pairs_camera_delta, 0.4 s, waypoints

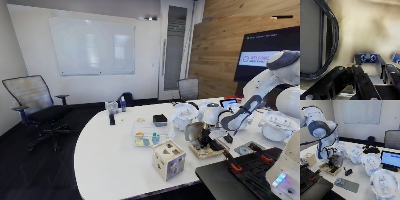R 411 354 924, -2 94 34, -93 11 -35, 29. Camera 655, 3 -94 -35

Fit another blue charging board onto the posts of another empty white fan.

position x=+2 y=-55 z=-21 rotation rx=+0.9 ry=+0.2 rz=+0.3 grip=-29
